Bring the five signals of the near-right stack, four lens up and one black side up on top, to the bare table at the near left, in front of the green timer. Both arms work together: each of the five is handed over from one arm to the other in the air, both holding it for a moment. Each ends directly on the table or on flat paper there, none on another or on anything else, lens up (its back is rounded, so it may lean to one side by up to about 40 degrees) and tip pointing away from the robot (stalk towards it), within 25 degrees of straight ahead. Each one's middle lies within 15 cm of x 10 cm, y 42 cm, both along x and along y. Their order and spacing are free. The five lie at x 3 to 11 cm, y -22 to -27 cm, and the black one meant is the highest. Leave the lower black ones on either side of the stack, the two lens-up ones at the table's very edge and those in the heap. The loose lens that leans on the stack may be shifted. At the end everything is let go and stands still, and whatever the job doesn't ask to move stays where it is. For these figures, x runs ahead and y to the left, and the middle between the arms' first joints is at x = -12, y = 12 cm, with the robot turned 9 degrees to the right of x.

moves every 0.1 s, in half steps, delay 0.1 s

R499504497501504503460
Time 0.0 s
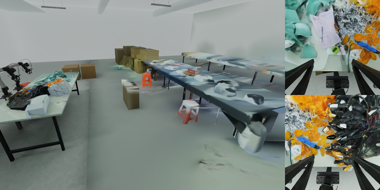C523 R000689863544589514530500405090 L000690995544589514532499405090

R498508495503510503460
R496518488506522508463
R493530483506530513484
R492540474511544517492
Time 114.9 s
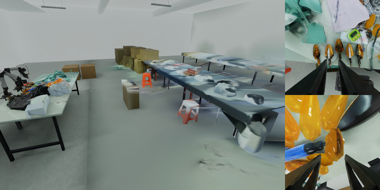C523 R000752890499600501456500410057 L000720999545587519540499408026

R495520496
R495516496
R494512494498502499484
R492512493497502501484
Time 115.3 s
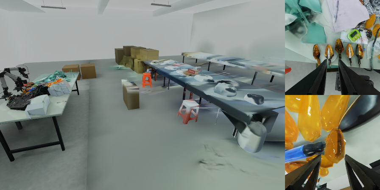C523 R000753890500600501456501410053 L000720999545587519540499408026

R492512493497502501491
R492512493
R494510494
R498506495
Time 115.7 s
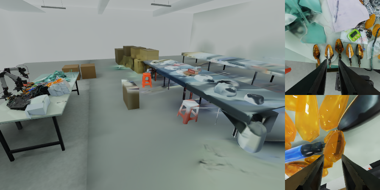C523 R000754890499600501456500410041 L000720999545587519540499408026

R498504495
R498504495
R498504495
R499502496
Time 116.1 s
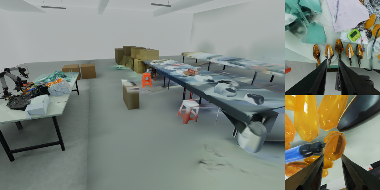C523 R000755890499600501455500410041 L000720999545587519540499408026

R501500496
hold
hold
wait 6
R501500498500500500482
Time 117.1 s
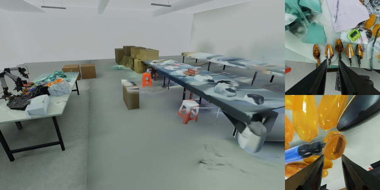C523 R000755890499600501455500410041 L000720999545587519540499408026

R501502498500500500482
R500504500500500500491
R499504504
R500506506
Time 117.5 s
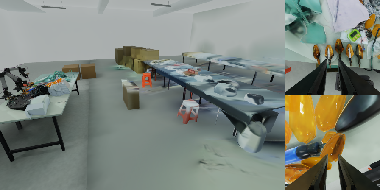C523 R000756889499600498455498410024 L000720999545587519540499408026

R500508506
R500510506
R502512507507500498500
R501510509507500498500
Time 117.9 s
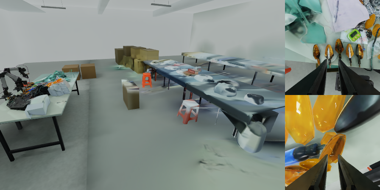C523 R000757888498600498456497410024 L000720999545587519540499408026

R499506508507500498500
R499506508506500500500
R499504508
R499504508
R499504510
R499504508
R497504508
R496504505504492499500
R493504502504484499500
R491504497504470501500
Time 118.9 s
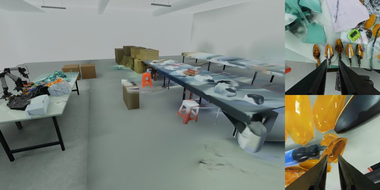C523 R000757888499600498456498410024 L000720999545587519540499408026

R488504492504456501500
R487504489504448501500
R485502484503444503500
R484502479501442504500
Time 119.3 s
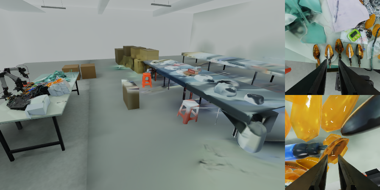C523 R000757888502600500473501404024 L000720999545587519540499408026

R481502476500440506500
R482502474498440506500
R481502470496440505500
R482502468495440507500
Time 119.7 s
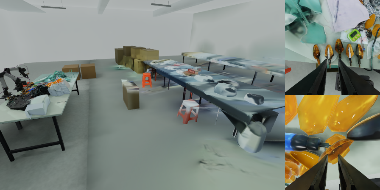C523 R000757887502600502500502400023 L000720999545587519540499408026

R482502468495440507500
R484502469494440506500
R484502469494440504500
R484500469494448504500
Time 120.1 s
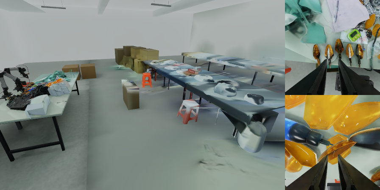C523 R000758885502600503527502404023 L000720999545587519540499408026

R483502471494456504500
R485502476494470506500
R487502478494482506500
R487500478494492504500
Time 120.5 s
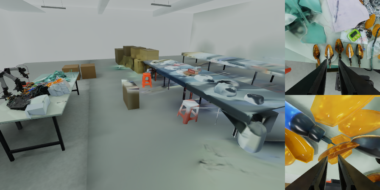C523 R000758884501600503546502411023 L000720999545587519540499408026

R486500480494496504500
R488500481494498504500
R488500481494498504500
R488500481494498504500
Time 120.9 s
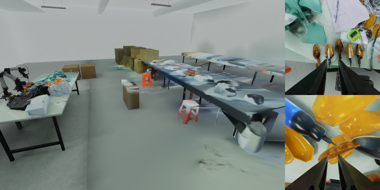C523 R000758883501600503548502412023 L000720999545587519540499408026

R488500481494500504500
R488498481494500504500
R488494481494500504500
R487482483494500504500
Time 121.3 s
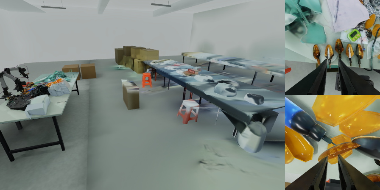C523 R000758883501600503548502413023 L000720999545587519540499408026

R486470485494500504500
R491448490
R502426505
R521398518506500496500
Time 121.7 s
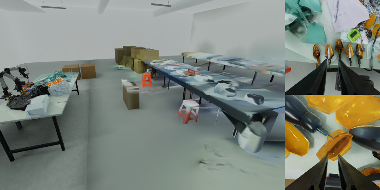C523 R000755880497600498548500412023 L000720999545587519540499408026

R528384523506500496500
R531372526505500498540
R531368526504500499540
R527376525504500501538
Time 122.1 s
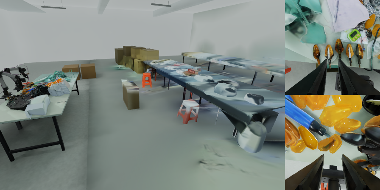C523 R000739883500600499548499412052 L000720999545587519540499408026

R522392523501500504518
R510424514499500508510
R502444511499500508500
R495464507500500506500
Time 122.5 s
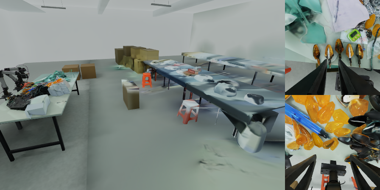C523 R000724886501600500548499412080 L000720999545587519540499408026

R495476507
R497482508
R501484509
R504484512507500498500
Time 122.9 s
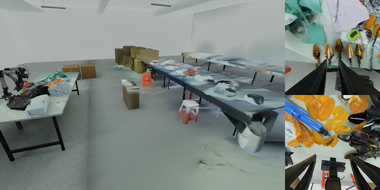C523 R000722886498600498548499412080 L000720999545587519540499408026

R506484513508500496500
R504486512507500498500
R501490509
R500494506
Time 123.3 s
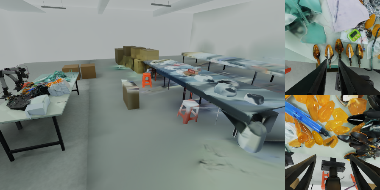C523 R000721886499600498548499412080 L000720999545587519540499408026

R499498504
R499500504
hold
hold
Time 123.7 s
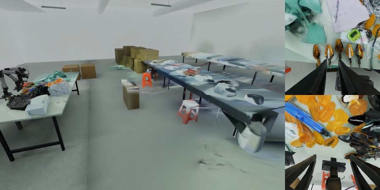C523 R000720887499600500548500412080 L000720999545587519540499408026

hold
hold
hold
hold
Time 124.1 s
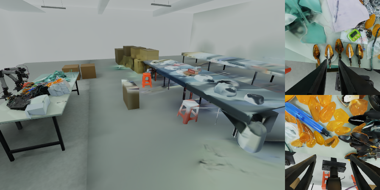C523 R000720887499600500548501412080 L000720999545587519540499408026

hold
hold
hold
hold
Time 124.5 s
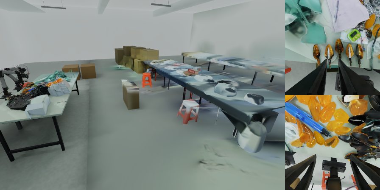C523 R000720887499600500548501412080 L000720999545587519540499408026

hold
hold
hold
hold
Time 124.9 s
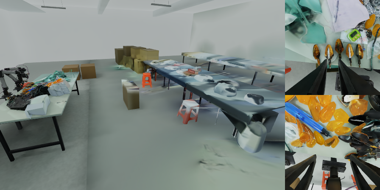C523 R000720887499600500548501412080 L000720999545587519540499408026

done
